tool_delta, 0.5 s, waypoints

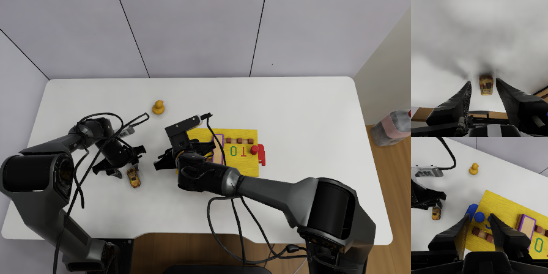R -91 700 269, -20 82 54, 93 -2 36, 45. L -285 828 244, 11 97 -23, 90 0 43, 53. Camera 854, -3 92 40, 100 4 0

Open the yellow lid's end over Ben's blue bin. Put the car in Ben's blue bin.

R503500505501501502455 L500504509500500501447
